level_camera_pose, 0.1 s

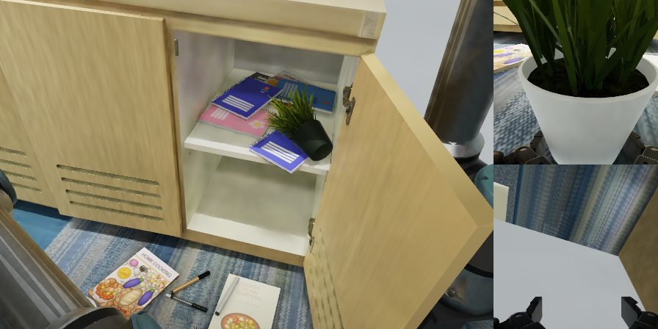R 764 136 783, -3 88 47, -100 1 -9, 88. L -64 991 309, -1 47 88, 100 0 1, 86. Camera 1006, 4 63 78, 100 -6 0
R691534446497588547400501491088 L484748327499547588600500501086

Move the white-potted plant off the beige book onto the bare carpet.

L484748327499547588600500501050
